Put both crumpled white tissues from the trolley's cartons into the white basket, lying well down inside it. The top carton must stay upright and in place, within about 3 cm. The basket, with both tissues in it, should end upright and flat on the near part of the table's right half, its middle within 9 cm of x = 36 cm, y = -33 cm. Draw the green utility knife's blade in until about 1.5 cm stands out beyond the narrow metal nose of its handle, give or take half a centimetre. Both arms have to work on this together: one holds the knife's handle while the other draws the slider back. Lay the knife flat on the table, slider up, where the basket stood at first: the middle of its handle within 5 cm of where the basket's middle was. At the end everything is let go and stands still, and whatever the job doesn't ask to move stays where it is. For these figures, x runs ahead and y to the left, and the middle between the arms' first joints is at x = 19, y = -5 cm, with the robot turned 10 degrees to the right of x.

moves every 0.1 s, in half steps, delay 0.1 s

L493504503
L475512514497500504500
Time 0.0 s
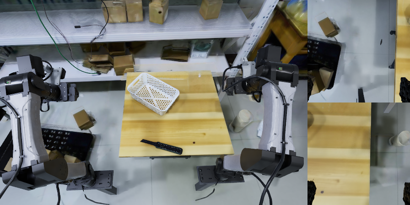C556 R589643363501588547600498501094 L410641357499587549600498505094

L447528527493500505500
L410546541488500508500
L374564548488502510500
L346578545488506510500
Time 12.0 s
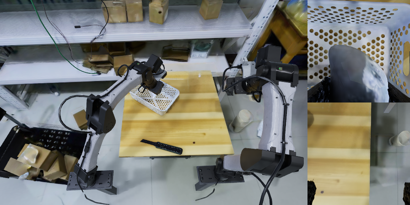C556 R589643363501588547600498501094 L505683396525592530581497441052

L494448523518490499490
L494448523520492499490
L496450524520492499490
L496452522518494499490
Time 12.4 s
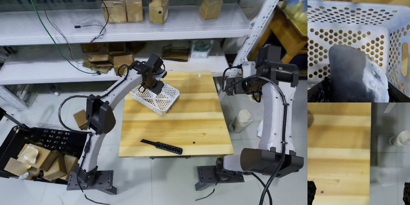C556 R589643363501588547600498501094 L504683396525592531582497443052

L499454520517494497490
L502464514515496496490
L502478511509498497490
L505494507
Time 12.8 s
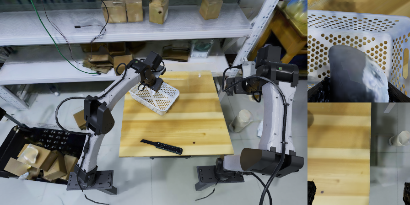C556 R589643363501588547600498501094 L503677397524590538584501445052

L507508505
L507512505
L508512503
L504514503
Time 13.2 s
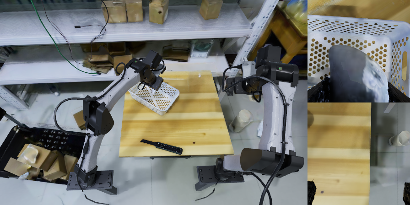C556 R589643363501588547600498501094 L504675398524589540584501445052

L504514501
L502514500
L502514500
L500514500
L502514500
L505542505
L508568512495500503490
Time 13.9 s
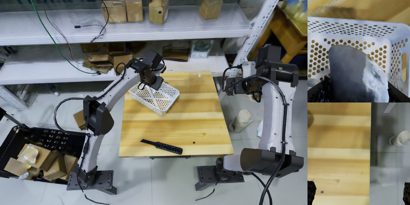C556 R589643363501588547600498501094 L504675399525588540584501445052

L510596514491500505490
L510614514489500506490
L510618512489500506490
L505590509491500505490
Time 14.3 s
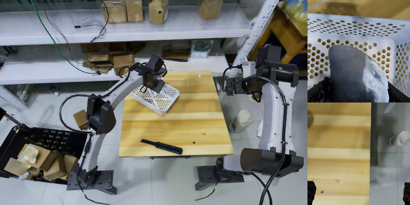C556 R589643363501588547600498501094 L506686401524589538584501445052

L503584507493500505490
L503586507493500505490
L499592504491500507490
L498602502488500508490
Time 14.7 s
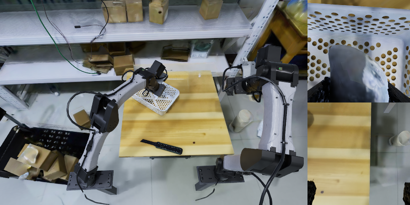C556 R589643363501588547600498501094 L507695402522590536584501445052

L494604497488500508490
L493588495489500506490
L493574495491500507490
L493550495493500505490
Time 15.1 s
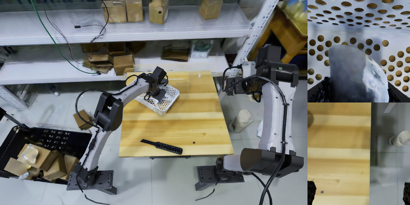C556 R589643363501588547600498501094 L507708403520592533584502445052

L491536494495500505490
L491528492495500503490
L490528490493500503490
L490528490493500505514
